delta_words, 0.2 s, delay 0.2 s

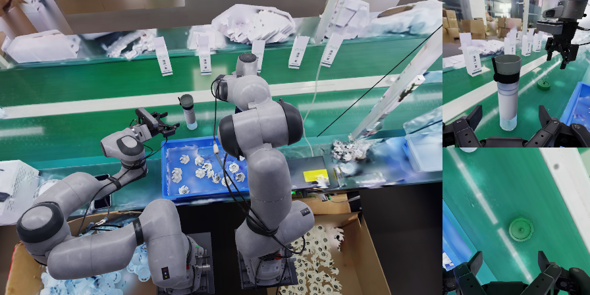R 91 1050 784, 0 100 3, 41 -3 91, 89. L -245 1006 703, 68 34 65, 70 -3 -71, 89. Camera 1189, -1 88 48, 100 2 0

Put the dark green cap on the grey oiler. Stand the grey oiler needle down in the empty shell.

R left 7 down 11 away 23 tipnear 1 ccw 4 open 1 L right 1 down 14 away 22 tipaway 3 cw 3 tipright 2
